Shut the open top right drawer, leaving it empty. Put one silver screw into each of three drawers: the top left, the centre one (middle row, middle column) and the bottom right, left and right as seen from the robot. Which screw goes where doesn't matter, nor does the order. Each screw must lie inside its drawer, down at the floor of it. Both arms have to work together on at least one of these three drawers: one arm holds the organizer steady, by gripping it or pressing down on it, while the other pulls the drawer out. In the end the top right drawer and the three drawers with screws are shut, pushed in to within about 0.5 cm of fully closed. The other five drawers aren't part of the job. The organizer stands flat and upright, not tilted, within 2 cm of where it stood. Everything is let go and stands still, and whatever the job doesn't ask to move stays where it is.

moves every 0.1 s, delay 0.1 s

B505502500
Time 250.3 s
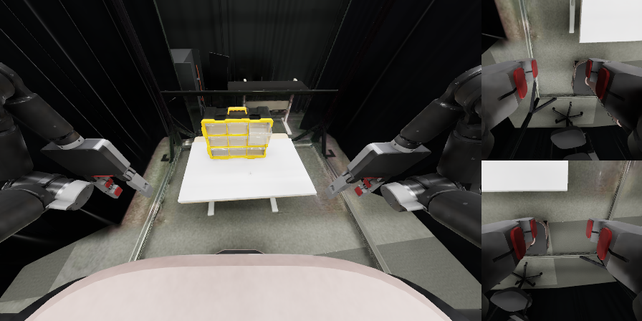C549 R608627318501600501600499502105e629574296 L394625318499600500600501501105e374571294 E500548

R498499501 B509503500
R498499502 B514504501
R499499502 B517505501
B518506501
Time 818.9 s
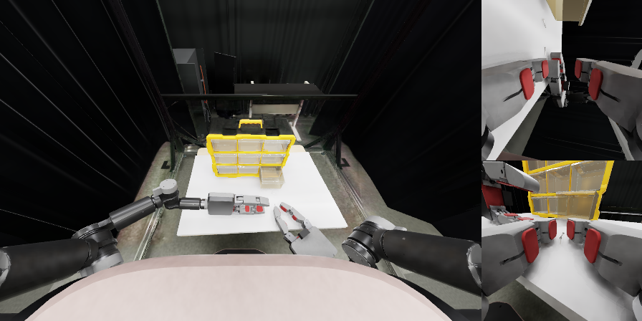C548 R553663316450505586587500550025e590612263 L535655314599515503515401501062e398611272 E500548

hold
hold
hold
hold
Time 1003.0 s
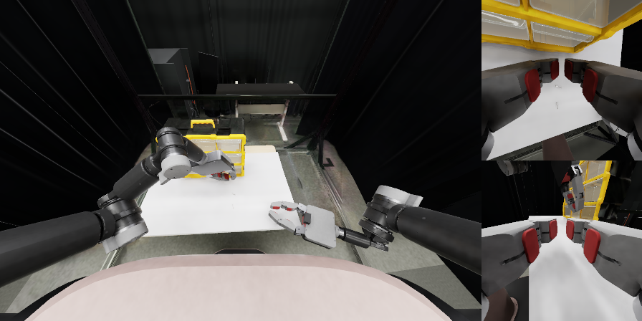C549 R537657310406504535535501594024e600603277 L488651351532590531594467499019e416592288 E500548

L500501498
L500500497
L499500497
L499500497
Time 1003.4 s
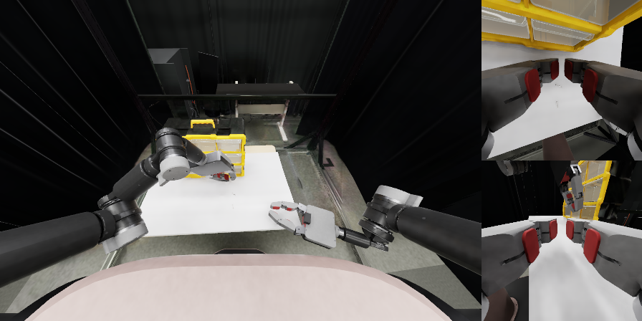C549 R537657310406504535535501594024e600603277 L488651350532590531594467499019e416592288 E500548

L500500498
L500500498
hold
hold
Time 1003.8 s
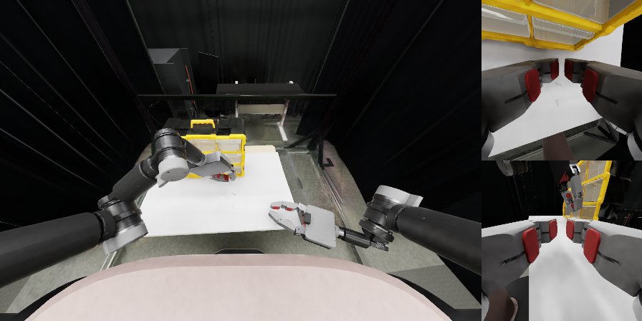C549 R537657310406504535535501594024e600603277 L488651350532590531594467499019e416593288 E500548

hold
hold
hold
hold
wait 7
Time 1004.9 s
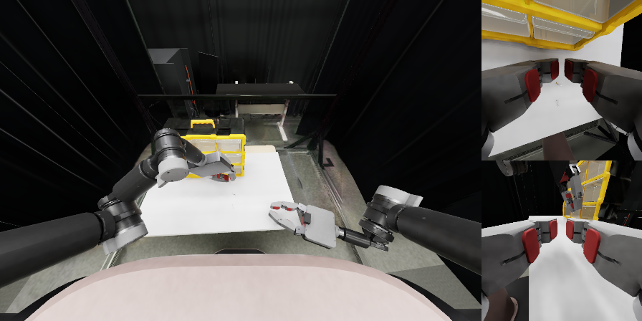C549 R537657310406504535535501594025e600603277 L488651350532590531594467499019e416593288 E500548

hold
hold
hold
hold
hold
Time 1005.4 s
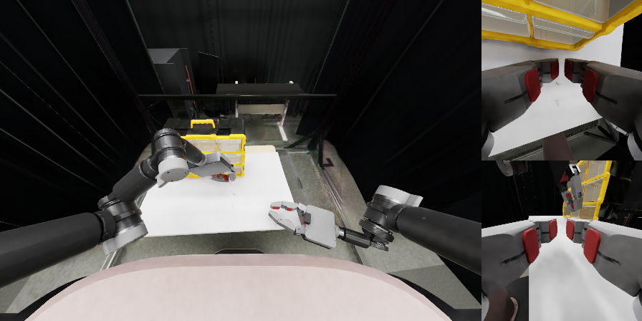C549 R537657310406504535535501594024e600603277 L488651350532590531594467499019e416593288 E500548

hold
hold
hold
hold
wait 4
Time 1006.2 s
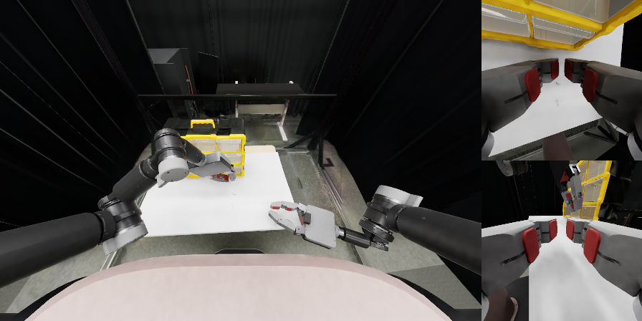C549 R537657310406504535535501594024e600603277 L488651350532590531594467499019e416593288 E500548

hold
hold
hold
hold
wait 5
